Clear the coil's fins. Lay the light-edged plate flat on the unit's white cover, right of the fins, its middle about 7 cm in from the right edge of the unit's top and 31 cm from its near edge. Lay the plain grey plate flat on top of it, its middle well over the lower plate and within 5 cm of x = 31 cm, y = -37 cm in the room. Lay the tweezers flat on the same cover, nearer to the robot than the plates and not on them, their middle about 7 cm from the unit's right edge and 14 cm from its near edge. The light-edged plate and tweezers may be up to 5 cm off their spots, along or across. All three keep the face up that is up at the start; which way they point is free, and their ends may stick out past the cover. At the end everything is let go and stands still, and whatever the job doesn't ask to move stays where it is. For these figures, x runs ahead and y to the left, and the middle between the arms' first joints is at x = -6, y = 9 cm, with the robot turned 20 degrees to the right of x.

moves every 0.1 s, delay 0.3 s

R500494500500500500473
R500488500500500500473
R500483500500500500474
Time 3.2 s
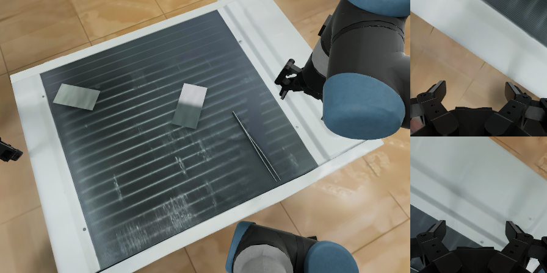C568 R552631319502600504585500447085 L399633298501600504585501448085

R500484500500500500489
R500490500
R500497499
hold
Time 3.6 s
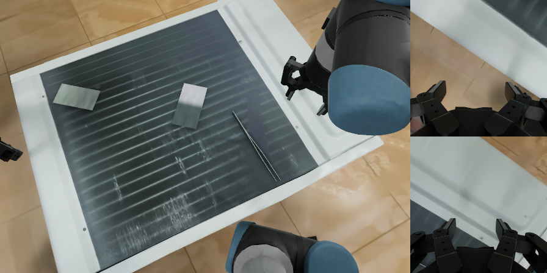C568 R552626319503600504585500447058 L399633298501600504585501448085

hold
R495501501499499500500
R480499507499496501500
R458496515499492501500
R436495519498489501500
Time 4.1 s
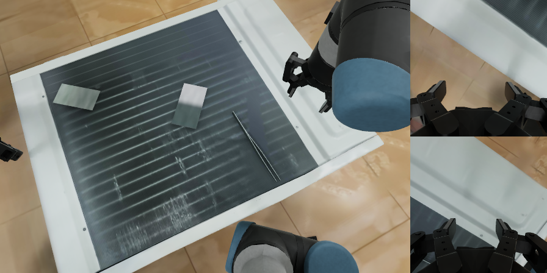C568 R552624319503600504585500447058 L399633298501600504585501448085

R419496517498486501500
R407499511498485501500
R403501503498485501500
R408503495498487500500
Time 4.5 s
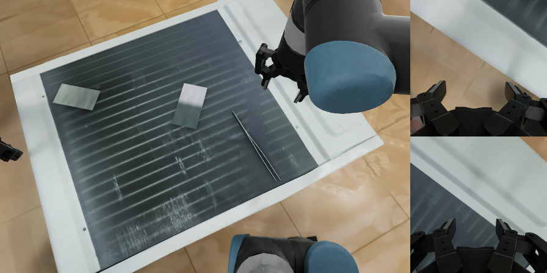C568 R536623324501600503590500457058 L399633298501600504585501448085

R424504490498490500500
R450503490499494500500
R477502495
R494501498
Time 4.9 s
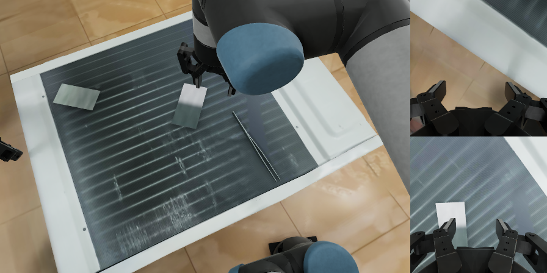C568 R502623325500600501596500473058 L399633298501600504585501448085

hold
hold
hold
R499512499
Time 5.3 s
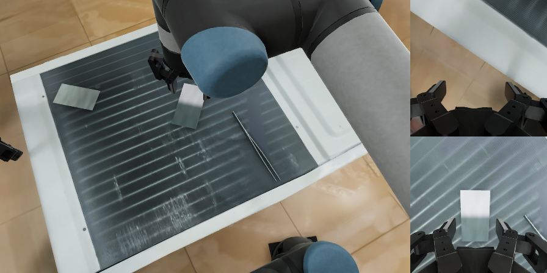C568 R493623323500600500597500477058 L399633298501600504585501448085

R498532498
R498540497500499500500
R498526497
R499509498
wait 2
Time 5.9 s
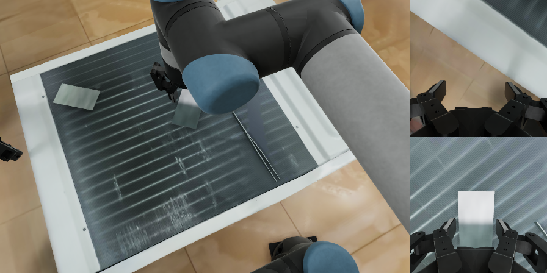C568 R492633323500600500597500477058 L399633298501600504585501448085

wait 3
R501500499
R501500499500500500472
R500500500500500500472
R500500500500500500473
R501498500500500500480
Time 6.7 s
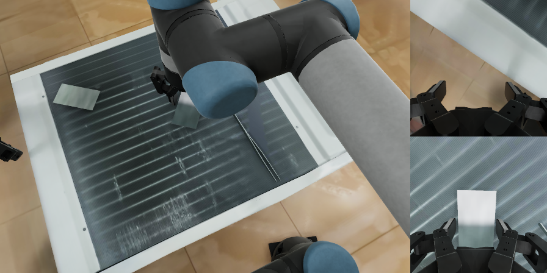C568 R492634322500600500597500478058 L399633298501600504585501448085

R500499500500500500480
R500498500500500500480
R500484501
R500469501
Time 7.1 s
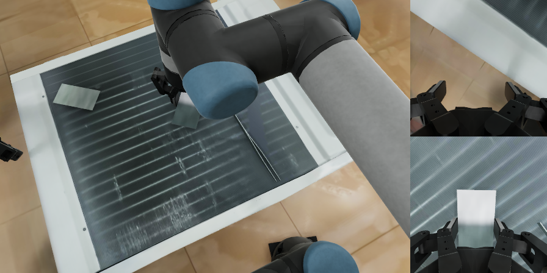C568 R492634322500600500598500478050 L399633298501600504585501448085

R500473501
R501488501
hold
hold
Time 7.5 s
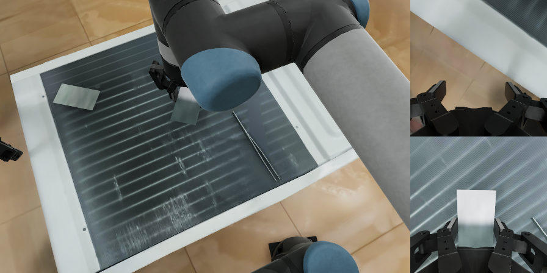C568 R492628322500600500598500478050 L399633298501600504585501448085

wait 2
R505499507
R520499525
R542500549
R565501568
R583503574
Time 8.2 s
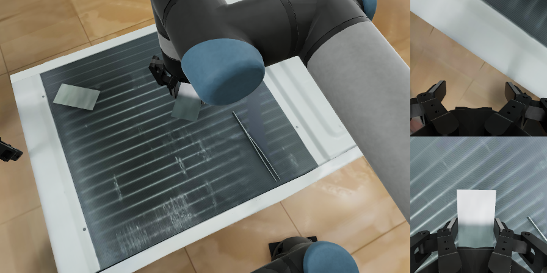C568 R494626324500600500598500478050 L399633298501600504585501448085

R594504571
R594504559
R582503544
R556503527
